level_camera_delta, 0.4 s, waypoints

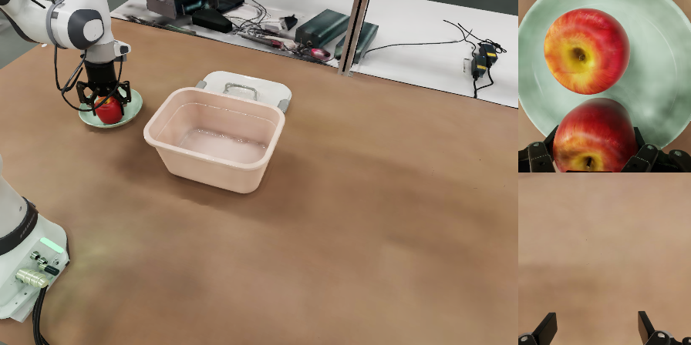R 697 244 505, 2 100 5, 94 0 -35, 87. L -453 688 786, -10 98 -19, 97 14 22, 76. Camera 728, 1 78 63, 100 -1 0

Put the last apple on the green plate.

L501509508502501500465
